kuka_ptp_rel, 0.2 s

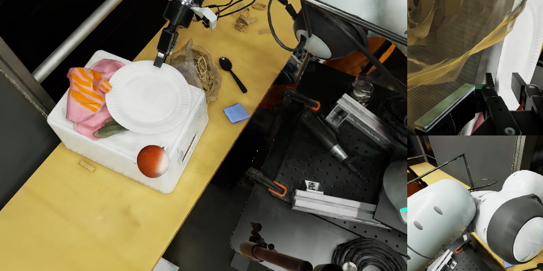R joints -7 70 -21 -59 73 88 -61, 705 -18 195, 0 86 -52, -26 50 83, 28. Camera 333 414 945, 19 -36 -91, -88 -47 0

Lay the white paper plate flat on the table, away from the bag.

PTP_REL {A1 0.16, A2 0.00, A3 0.02, A4 -0.08, A5 -0.02, A6 0.13, A7 -0.04}
GRIP(28.2)
